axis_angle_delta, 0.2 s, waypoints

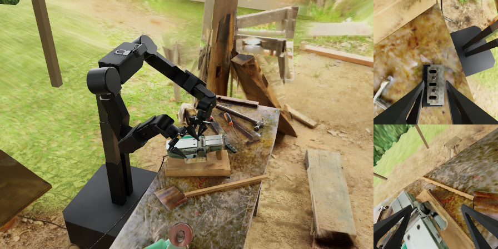R 441 -236 201, 80 -1 -61, -32 -86 -40, 99. L 352 101 24, -17 -48 -86, -94 33 1, 44. Camera 862 -1469 1219, -28 78 -56, 94 34 0

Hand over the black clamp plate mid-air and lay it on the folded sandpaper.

left position: 0.5 0.4 2.8; rotation: 0.14 -0.76 0.64 0.7; gripper: 4.5
